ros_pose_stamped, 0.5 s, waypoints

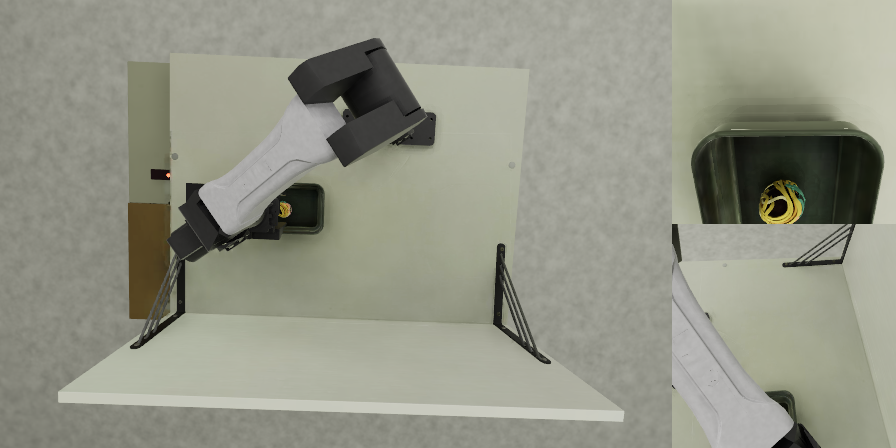R 183 -215 56, -2 3 -100, -100 0 2, 56. Camera 154 -112 717, 8 1 -100, -4 100 1
pose: {position: {x: 0.1827, y: -0.2148, z: 0.0565}, orientation: {x: -0.706, y: 0.708, z: 0.019, w: 0.005}}
gripper: {position: 0.0562}

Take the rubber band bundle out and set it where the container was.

pose: {position: {x: 0.1848, y: -0.2162, z: 0.0226}, orientation: {x: -0.707, y: 0.707, z: 0.008, w: 0.004}}
gripper: {position: 0.0561}
